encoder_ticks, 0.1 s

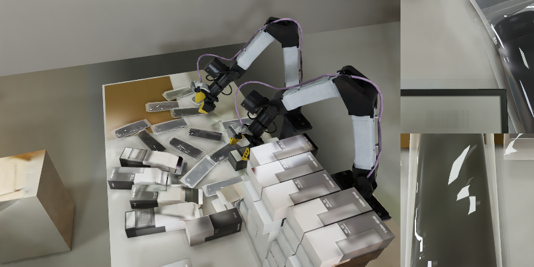R joints -28 104 48 7 -16 -18, 392 -387 35, 68 -5 -73, -7 -100 0, 73. L joints -50 111 72 -27 -30 -51, 340 -43 64, 60 7 -79, 12 -99 1, 82. Camera 698 656 859, -21 -71 -68, -96 28 0
1733,3231,2591,2122,1868,1844,73,1483,3314,2865,1736,1708,1471,82

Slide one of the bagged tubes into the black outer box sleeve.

1731,3265,2570,2159,1862,1832,72,1489,3344,2838,1761,1732,1477,81
